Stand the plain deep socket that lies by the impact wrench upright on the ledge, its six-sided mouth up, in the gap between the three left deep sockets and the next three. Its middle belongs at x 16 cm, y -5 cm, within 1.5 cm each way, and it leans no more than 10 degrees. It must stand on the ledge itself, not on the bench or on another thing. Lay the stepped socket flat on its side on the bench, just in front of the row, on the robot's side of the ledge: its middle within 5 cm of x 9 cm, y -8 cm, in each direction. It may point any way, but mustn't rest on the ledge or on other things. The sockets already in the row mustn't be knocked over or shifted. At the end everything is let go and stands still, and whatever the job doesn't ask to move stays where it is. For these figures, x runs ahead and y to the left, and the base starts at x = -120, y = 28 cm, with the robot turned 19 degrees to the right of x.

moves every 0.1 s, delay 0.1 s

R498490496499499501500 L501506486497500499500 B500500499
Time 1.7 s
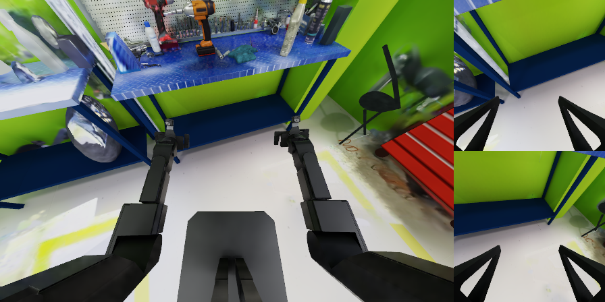C560 R571629352508551586599485500100e578608234 L432631349488552585598518503099e428608229

R495480490499497501500 L502509473495500499500
R493468490502497502500 L503513462493500498500
R498477490 L502507473496500498500
R499479489500498500500 L501502477498499499500
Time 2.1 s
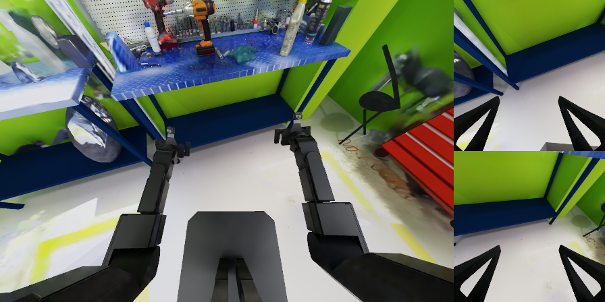C560 R569621350505552585599487502100e579608233 L434637337489561579599517501099e428608222

R498478487498497501500 L500504473496499498500
R497471487500496501500 L502509464494499497500
R499477491 L501507473496499498500
R498478490501498501500 L502504476497499498500
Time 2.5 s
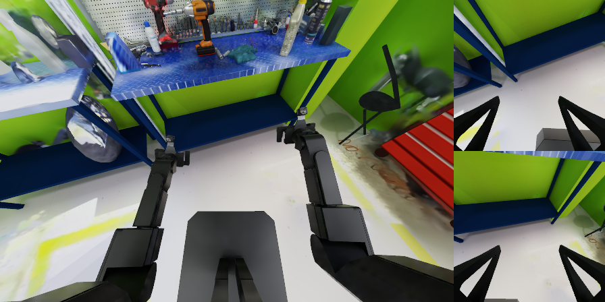C560 R567612346502554584599488506100e580607231 L435641326490567573599515500099e428607213

R496478487499497501500 L503505473495499498500
R496472486500497501500 L503509465494499498500
R499478490 L502507474496499498500
R498478490501497501500 L502505476496499498500
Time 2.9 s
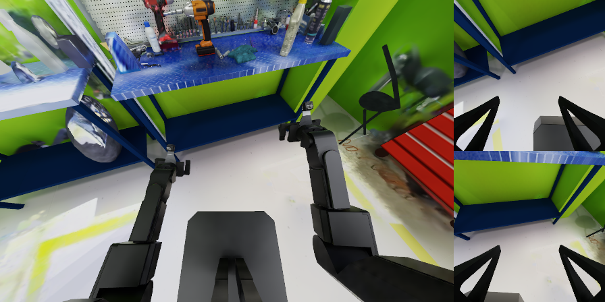C560 R565604342498555583599491508100e582607231 L436645315491574567599513499099e429606205

R496478488499497501500 L502505472496499497500
R497470488501497500500 L503510464494499497500
R496476492502497501500 L501508473495499498500
R498476492502498500500 L502505477497499498500
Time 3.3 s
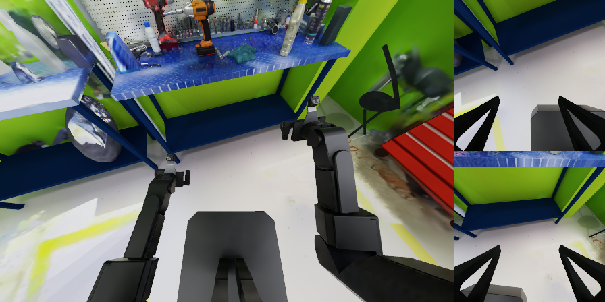C560 R563597338494557582599493512100e583607231 L437650303493580560600510499099e429604197

R497474490500497501500 L502505473496499498500
R495466490501496501500 L504511463493499498500
R499472494502498500500 L502508473495499498500
R497473494503498500500 L502505477496499498500
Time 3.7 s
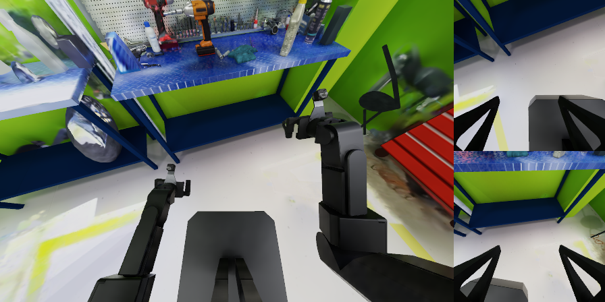C560 R562589334491558581599495515100e584606233 L439654291495585553600507498099e430602189

R495474490500497501500 L502506474496499498500
R495467489501496501500 L503510464494499498500
R498472493503498500500e517492510 L502508473495499498500
R498474493503498500500e520490510 L502506476496499498500
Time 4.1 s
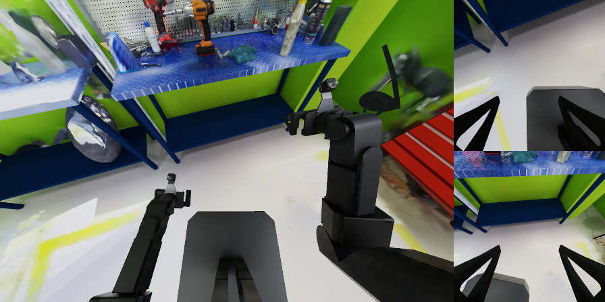C560 R561580331488559580599498517100e586605237 L440659280496589545600505498099e430599182

R493476489500495499500 L502507474495499498500
R491470489501496501500 L503511465493499498500
R492475492502497501500 L502508473495498498500
R493479493502497500500e524486513 L501506480496499498500
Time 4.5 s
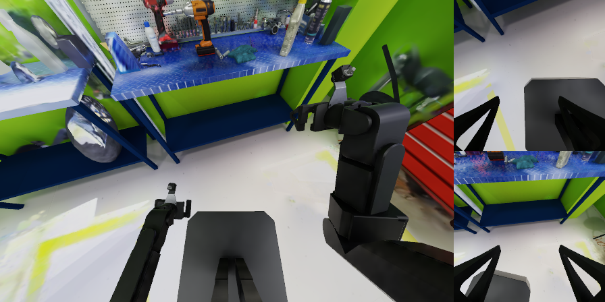C560 R559572327485560579598498520100e591601242 L441662269498592538600502498099e431595177

R494483493500497500500e530482512 L501505482497499499500
R496484493501495497500 L499505481497499499500
R493486494501496500500 L500505483497499499500
R493491494e527481509 L499504488
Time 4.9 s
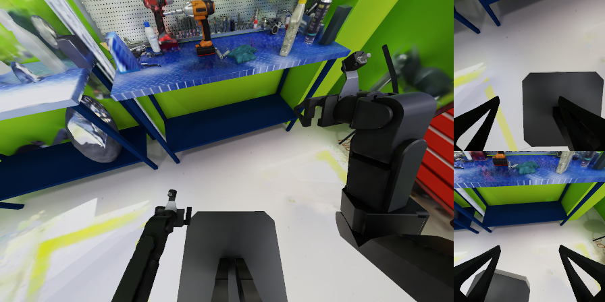C560 R557566326481560578598502522100e599596246 L442664263500594534600501498099e431593173

R497491495501497497500 L499503491499499500500
R497492495501497498500 L499503489497499500500
R494493495e518484507 L500503490
R494494495e522480508 L500503491499499499500
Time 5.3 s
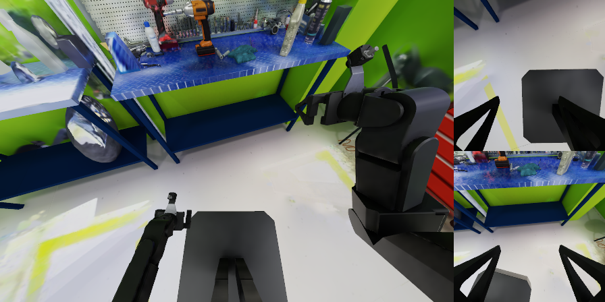C560 R557564324481560578597502523100e606591248 L442665260500595532600501499099e431592172

R498493495500497497500 L500504490498499499500
R495495496500497499500 L499504492
R495497498e510489504 L499502495
R496500497e510490502 L499502496
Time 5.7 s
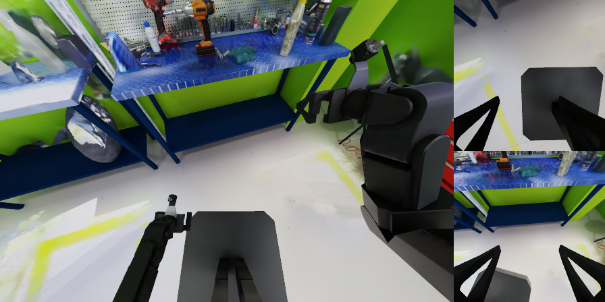C560 R557562324480559578597502523100e610587250 L443666258500595531600500499099e431592171

R498500496499497498500 L499501497
R498499498 L499501497
R498499498 L498501497
L498501497
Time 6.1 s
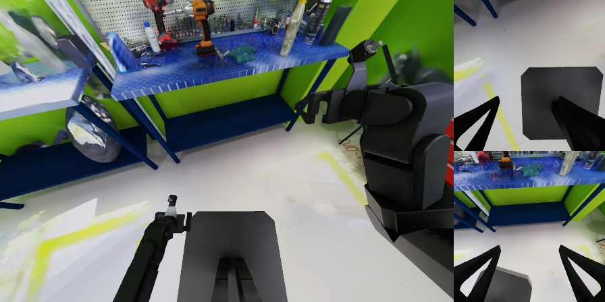C560 R556562324480560577597501525100e612585251 L443666258500595530600500499099e431592171

hold
hold
hold
hold
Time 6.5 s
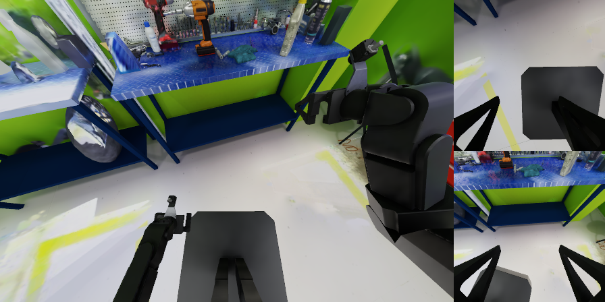C560 R556562323480560577597500525100e612585252 L442666257500595530600500499099e431591171

B505500501
B510500502
B515499503
B519499503
B520499503
B521499503
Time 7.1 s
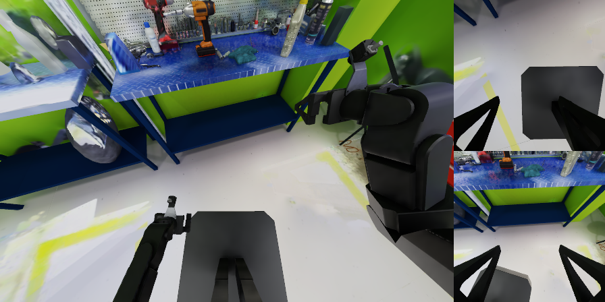C560 R556562323479560577597500526100e612585251 L442666257500595530600500499099e431591170

B520499503
B520499503
B520498503
B520498504
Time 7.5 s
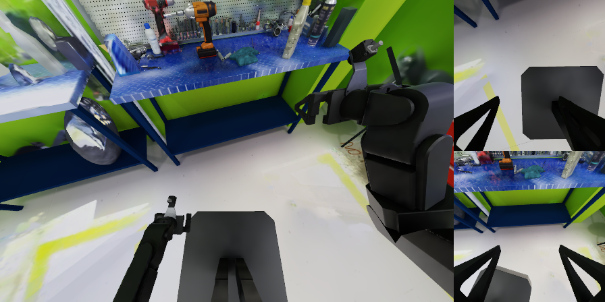C560 R556562323479560577597500526100e612585251 L442666257500595530600500499099e431591170

B520498504
B520498503
B521499503
B521499503
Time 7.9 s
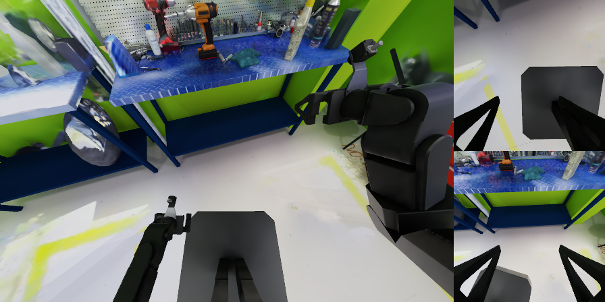C560 R556562323479560577597500526100e612585251 L442666257500595530600500499099e431591170

B521499504
B521499504
B520499503
B520498503
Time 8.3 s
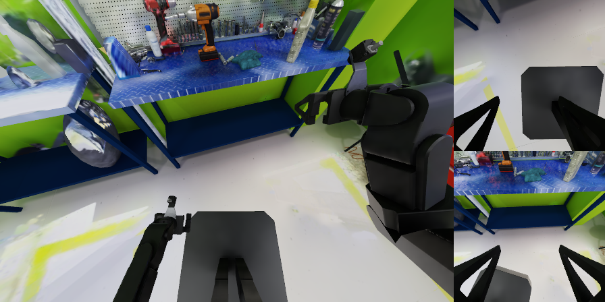C560 R556562323479560577597500526100e612585251 L442666257500595530600500499099e431591170

B520498503
B520498504
B520498504
B520499503
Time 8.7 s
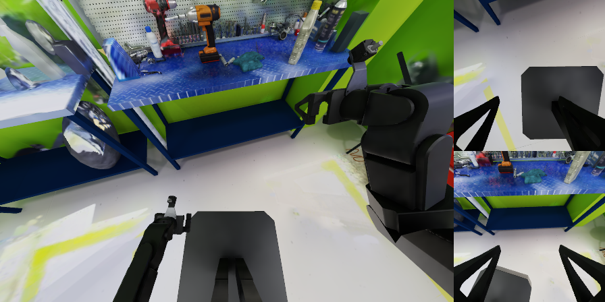C560 R556562323479560577597500526100e612585251 L442666257500595530600500499099e431591170

B520499503
B520499503
B520499504
B520499504
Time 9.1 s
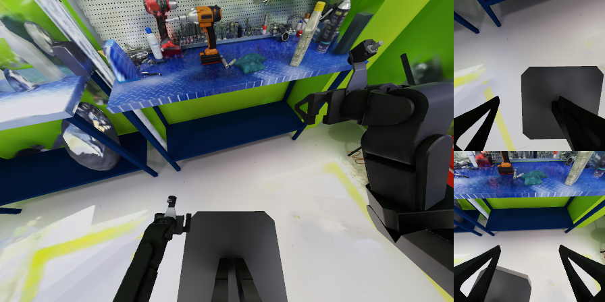C560 R556562323479560577597500526100e612585251 L442666257500595530600500499099e431591170

B520499504
B521499503
B521499503
B521499503
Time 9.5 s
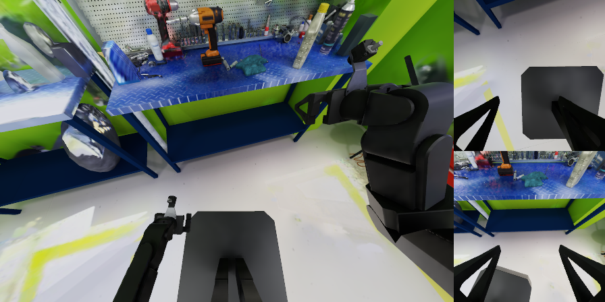C560 R556562323479560577597500526100e612585251 L442666257500595530600500499099e431591170

B520499503
B520499504
B520499504
B520499504
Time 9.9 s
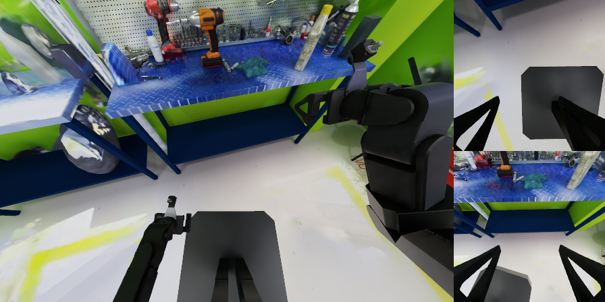C560 R556562323479560577597500526100e612585251 L442666257500595530600500499099e431591170

B520499503
B520499503
B520499503
B520499504
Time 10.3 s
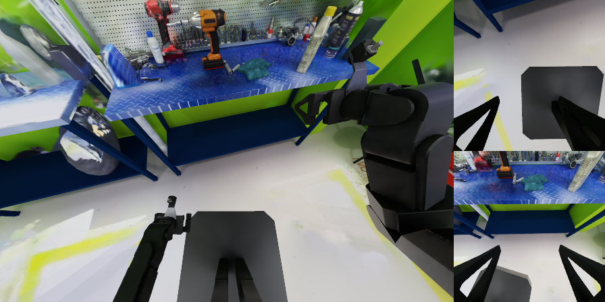C560 R556562323479560577597500526100e612585251 L442666257500595530600500499099e431591170

B520499504
B521499503
B521499503
B521500503
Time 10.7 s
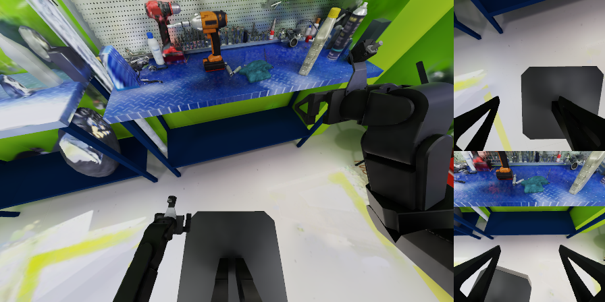C560 R556562323479560577597500526100e612585251 L442666257500595530600500499099e431591170

B520500504
B520500504
B520500503
B520500503
